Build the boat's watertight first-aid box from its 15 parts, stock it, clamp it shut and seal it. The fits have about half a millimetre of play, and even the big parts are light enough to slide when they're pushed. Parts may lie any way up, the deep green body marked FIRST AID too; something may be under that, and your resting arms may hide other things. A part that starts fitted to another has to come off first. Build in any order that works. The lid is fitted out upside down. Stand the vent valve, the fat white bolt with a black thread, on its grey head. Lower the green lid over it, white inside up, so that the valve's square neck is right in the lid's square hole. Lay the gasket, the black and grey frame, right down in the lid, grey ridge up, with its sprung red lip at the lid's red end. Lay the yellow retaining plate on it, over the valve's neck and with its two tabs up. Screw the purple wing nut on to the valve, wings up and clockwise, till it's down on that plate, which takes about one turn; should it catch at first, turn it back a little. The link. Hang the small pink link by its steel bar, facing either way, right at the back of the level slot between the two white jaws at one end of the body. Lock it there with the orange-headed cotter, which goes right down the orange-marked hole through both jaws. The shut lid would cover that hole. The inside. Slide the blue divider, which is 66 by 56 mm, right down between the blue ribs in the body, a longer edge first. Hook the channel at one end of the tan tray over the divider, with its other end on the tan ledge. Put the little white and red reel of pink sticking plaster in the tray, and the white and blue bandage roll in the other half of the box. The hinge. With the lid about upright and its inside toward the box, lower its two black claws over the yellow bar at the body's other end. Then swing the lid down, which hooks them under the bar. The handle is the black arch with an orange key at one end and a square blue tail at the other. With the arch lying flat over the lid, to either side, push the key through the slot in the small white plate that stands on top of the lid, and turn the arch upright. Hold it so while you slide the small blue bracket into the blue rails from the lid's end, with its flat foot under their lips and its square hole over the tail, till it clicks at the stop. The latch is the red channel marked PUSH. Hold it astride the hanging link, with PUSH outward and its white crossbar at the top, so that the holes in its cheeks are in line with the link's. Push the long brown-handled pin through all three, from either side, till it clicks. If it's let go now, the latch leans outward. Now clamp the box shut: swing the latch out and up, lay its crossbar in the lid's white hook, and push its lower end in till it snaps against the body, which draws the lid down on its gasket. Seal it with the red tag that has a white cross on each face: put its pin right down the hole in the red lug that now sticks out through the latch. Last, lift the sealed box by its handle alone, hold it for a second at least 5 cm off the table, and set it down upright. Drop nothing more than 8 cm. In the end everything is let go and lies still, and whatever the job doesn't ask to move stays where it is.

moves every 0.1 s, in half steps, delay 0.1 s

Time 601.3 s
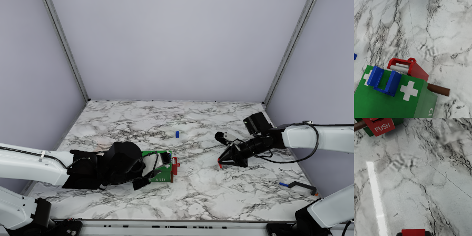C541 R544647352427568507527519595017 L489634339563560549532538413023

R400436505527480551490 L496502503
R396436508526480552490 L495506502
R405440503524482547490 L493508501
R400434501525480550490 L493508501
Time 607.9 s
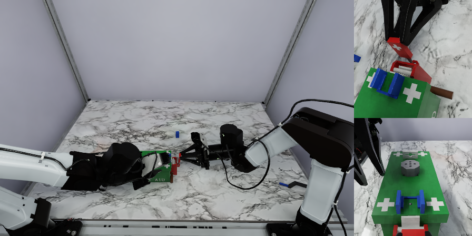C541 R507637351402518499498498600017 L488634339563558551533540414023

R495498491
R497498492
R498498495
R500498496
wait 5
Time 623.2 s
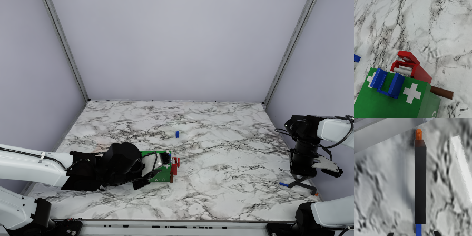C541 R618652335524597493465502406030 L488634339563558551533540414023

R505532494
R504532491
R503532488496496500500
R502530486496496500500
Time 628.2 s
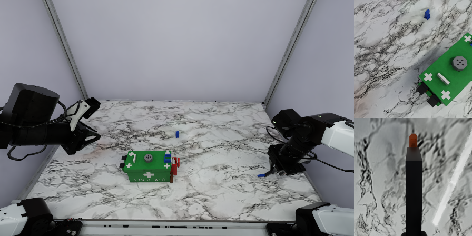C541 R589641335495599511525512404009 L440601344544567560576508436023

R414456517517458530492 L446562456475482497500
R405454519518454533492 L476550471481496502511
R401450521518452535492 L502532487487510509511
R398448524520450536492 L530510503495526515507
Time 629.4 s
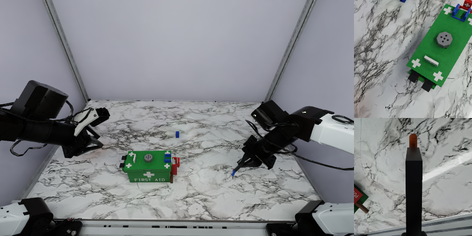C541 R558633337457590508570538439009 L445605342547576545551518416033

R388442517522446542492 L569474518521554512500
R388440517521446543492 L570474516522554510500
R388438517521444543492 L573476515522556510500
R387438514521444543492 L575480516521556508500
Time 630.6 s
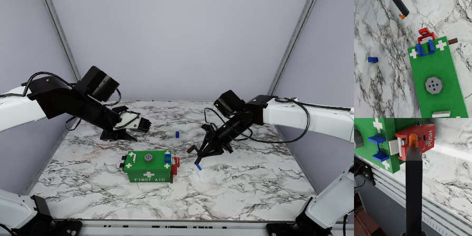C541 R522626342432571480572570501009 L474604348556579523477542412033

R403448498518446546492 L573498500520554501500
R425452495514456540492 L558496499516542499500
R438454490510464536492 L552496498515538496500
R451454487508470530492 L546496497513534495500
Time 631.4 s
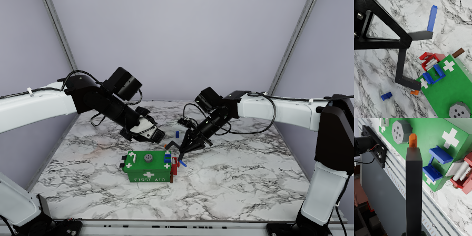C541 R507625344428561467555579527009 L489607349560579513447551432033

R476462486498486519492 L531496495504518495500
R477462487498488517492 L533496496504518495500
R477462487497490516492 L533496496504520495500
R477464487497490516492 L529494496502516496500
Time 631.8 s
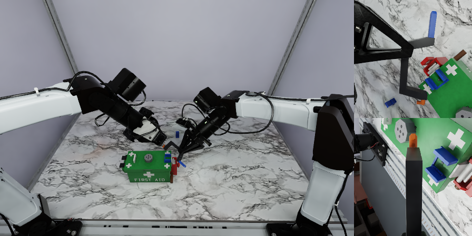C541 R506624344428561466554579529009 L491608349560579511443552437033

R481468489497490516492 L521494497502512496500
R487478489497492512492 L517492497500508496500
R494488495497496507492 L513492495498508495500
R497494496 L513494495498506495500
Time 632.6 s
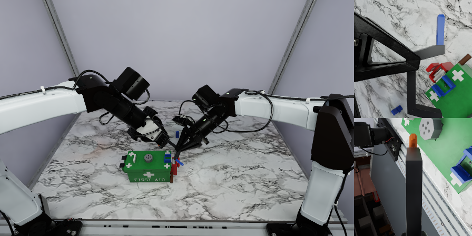C541 R504620342426555461546584529009 L494607349562578509440554441033

L500502496
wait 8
L510512503501498498500
L522524506
L522524506
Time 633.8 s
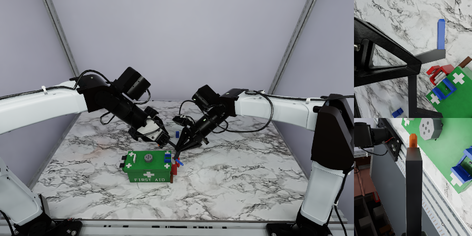C541 R504620342426555461546584529009 L495607348563577508440554441033

L523534509498496499500
L520540510
L514534507
L514534507
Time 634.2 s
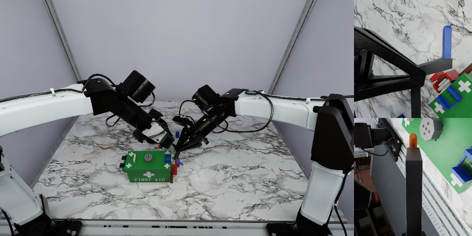C541 R504620342426555461546584529009 L498609348563577507440555442033

L514530509
L514530509
L512532508
L510534507
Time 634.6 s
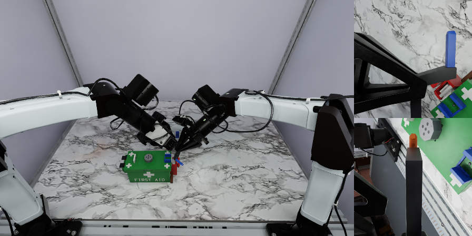C541 R504620342426555461546584529009 L501612348564577506440555442033

L509532509499496502500
L508530511
L505526509
L501520507
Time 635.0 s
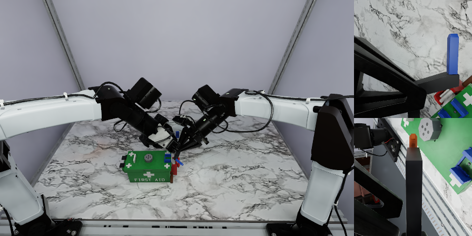C541 R504620342426555462547583530009 L502615348564577506440554442033

L500516504
L498516504
L498516504
L497514505
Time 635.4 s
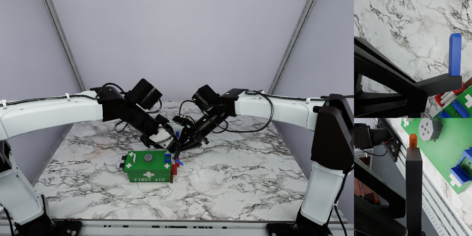C541 R504620342426555462547583530009 L502615348564577506440554441033

L497506505
L500502504
hold
hold
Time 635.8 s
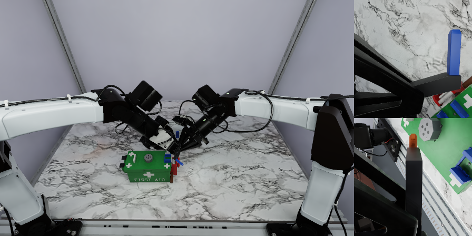C541 R504620342426555462547583530009 L502616349563577507441554441033

hold
hold
hold
L498502499499500502467
L498502499499500502467
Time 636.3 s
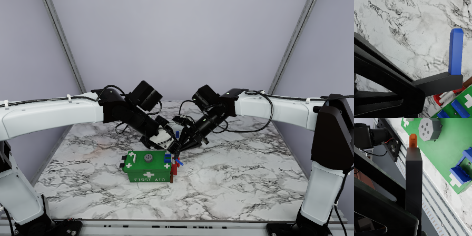C541 R504620342426555462547583530009 L502616349563577507441554440026

L498500499499500502483
L498500499499500502492
L498500499499500502492
L498502499499500502492
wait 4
R500500500500500500514
R500500500500500500514
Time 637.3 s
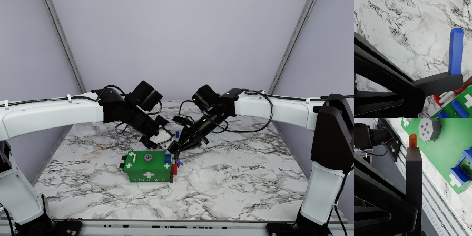C541 R504620342426555462547583530010 L502616349563577507441554440009

R500500500500500500513
L502494501
L505486503
L505486503503500495492
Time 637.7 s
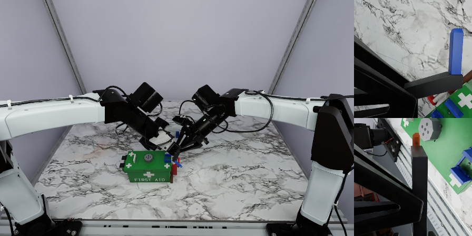C541 R504620342426555462547583530022 L501618349561579506439551439009

R517492506 L505486503503500495492
R532484511498500499500 L505486503503500495492
R549470519 L505486503503500495492
R561456525 L505486503503500495492
R558448528 L505488503
R550452520498498504500 L504488502
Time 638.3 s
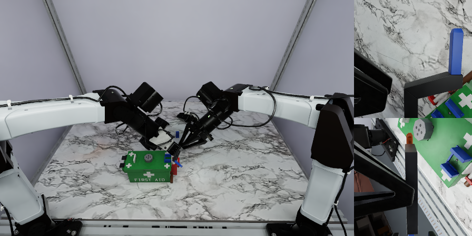C541 R509617346426556463548582530022 L502618349561579506440552440009

R553470501504500497500 L496484505497492501492
R561484489511504492500 L487480509491484505492
R579490483522512486500 L474480512483472512492
R600496481532518480500 L461496512475462519492
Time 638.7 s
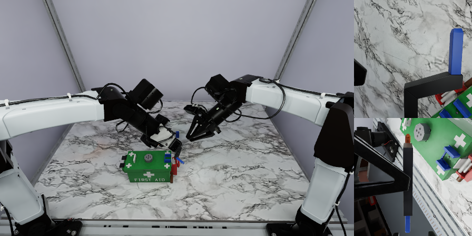C541 R516612347426559468549580534022 L503613350563577509444553437009

R608504487537522473500 L448518511467456526492
R609510499542524473500 L442536514466452530492
R578520509529518476500 L449544513471464528492
R577528510528518474500 L448552515470462530492
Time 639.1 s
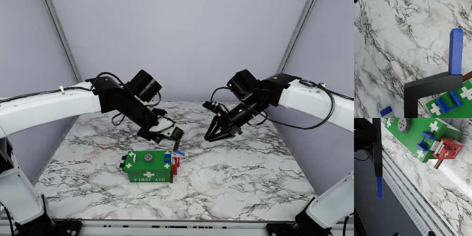C541 R530608343428568485557570543022 L499610352558581511452544424009

R581528512531520473500 L448556515468460529492
R572532508523516475500 L456548512474468525492
R581518506529518476500 L454548513473466525492
R585514508534520476500 L451550514470462526492
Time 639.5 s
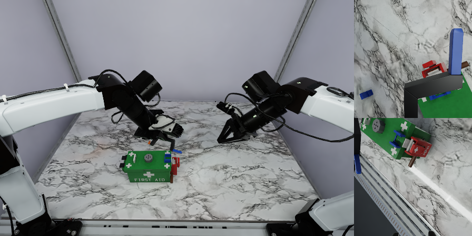C541 R540609343434575501566558547022 L495614354550586510462532413009

R573524506524516478500 L459544511475468524492
R581522508527518475500 L454552513472466526492
R586518510530520474500 L451556510471464528492
R573528509523518475500 L456552508475470524492
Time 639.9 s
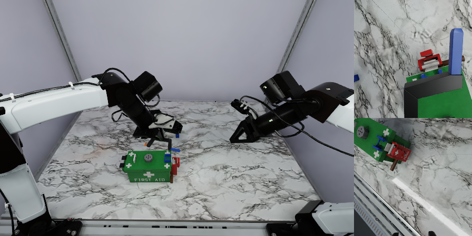C541 R550608342439577518573546550022 L491617356543590508473522406009

R581522508527518475500 L451560510473466525492
R588518507529520472500 L451566510472464526492
R573526509521518475500 L454562507475470524492
R581520508526520473500 L457566506474472525492
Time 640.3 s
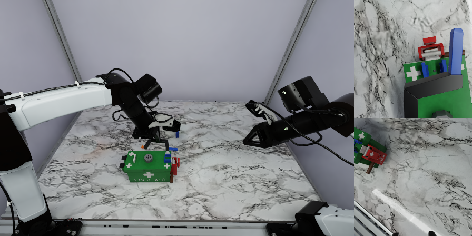C541 R560608342447578535581533549022 L488622358537593506486511402009

R589522505527520471500 L459564502476474522492
R577526506519518474500 L462556500479478521492
R583518507524520474500 L466548497484484519492
R588520507525520470500 L468540493488490516492
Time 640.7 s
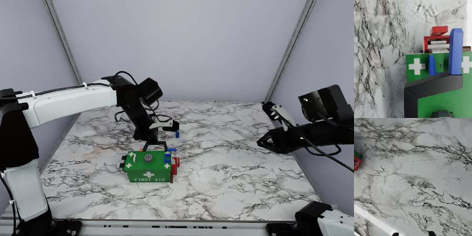C541 R571607341456574551586519547022 L486626360533595503497505400009

R589528505524522469500 L471536491489494514492
R586522506525520472500 L471536491489496514492
R539526525516504481505 L471536491489498514492
R499540544508490488505 L473534491489498514492
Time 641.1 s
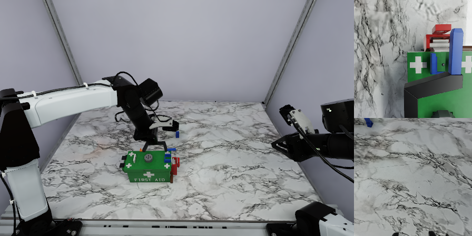C541 R582607339468569565591505540023 L485627360531595503499503400009

R461548563505476494500 L479530492492498512492
R442548574505468498500 L487518494495500506492
R439538573508466502500 L494504495
R434532573511464505500 L500496500
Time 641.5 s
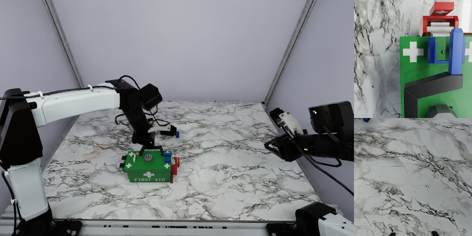C541 R579614346465570562588502548027 L482631359525597499500499400009

R430532571512462508500 L502494501
R430532568514462509500 L504494502
R430534568512462508500 L504494502
R430534568514462509500 L504494502
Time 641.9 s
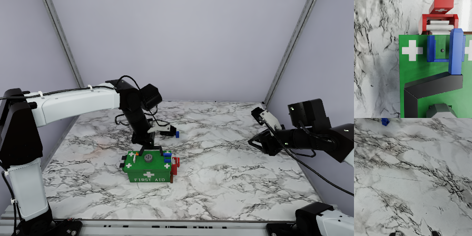C541 R569620355453568556578503562027 L481632359525597499500498400009

R432532567514464509500 L504494502
R431532565514462509500 L504494502
R429532564513460511500 L504494502
R431532560513462511500 L502496501
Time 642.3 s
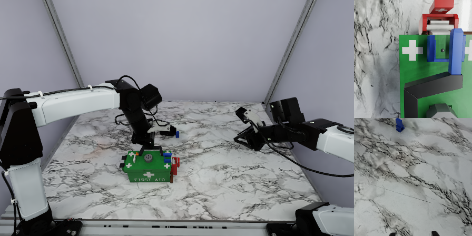C541 R560627364443567548567504574027 L481632359525597499500498400009

R429524564514460511500 L504494502
R425512568518460513500 L503496499
R424502570520460514500 L504496500
R424508570520460514500 L504496500
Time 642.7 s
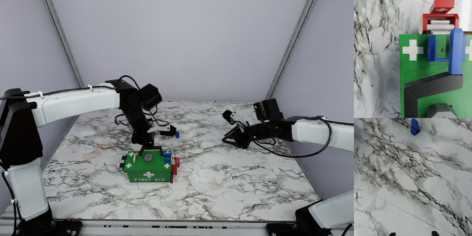C541 R551636372434565537554506584027 L481632359525597499500498400009

R425514564518460513500 L503496499
R429516561516460512500 L503496499
R429518559514460511500 L503496499
R429522559512458512500 L503496499
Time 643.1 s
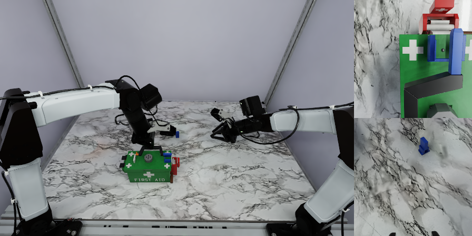C541 R541640382426561528539504592027 L481632359525597499500498400009

R432522554512460512500 L502496501
R432530549508460511500 L502496501
R433534543506458510500 L502496501
R436534540505460509500 L502496501
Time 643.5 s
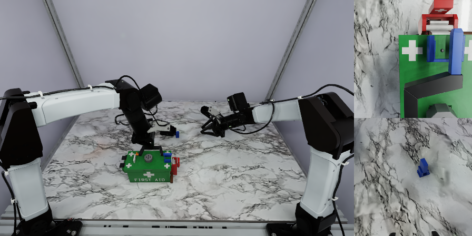C541 R531644393419556518522500598027 L481632359525597498500498400009

R442538532500462509500 L502496501
R454540518497466507500 L502496501
R462536510495470506500
R470532503494474504500 L502496501
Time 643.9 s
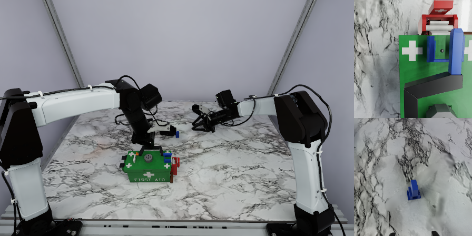C541 R522648402415553508507495600027 L481632359526597498500498400009

R476528500492478503500
R486522491490484502500
R487524489490486502500
R490524489490488502500
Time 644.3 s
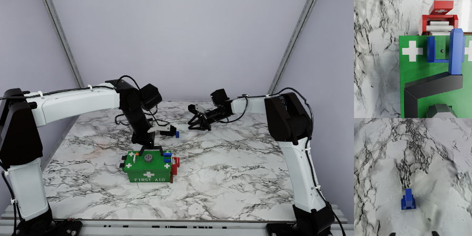C541 R519649404414552502498494600027 L481632359526597498500498400009

R487524496490488502500
R487526496490488502500
R487526496490488502500
R488526492490488502500
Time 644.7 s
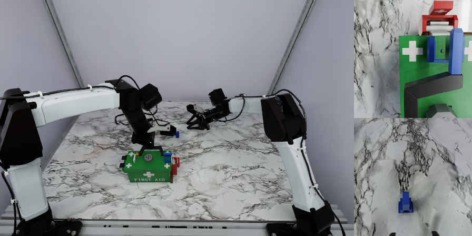C541 R517650406414552499495493600027 L481631359526597499500498400009

R492522489490490502500
R494520484488492501500
R497518483488494501500
R498518486490494502500
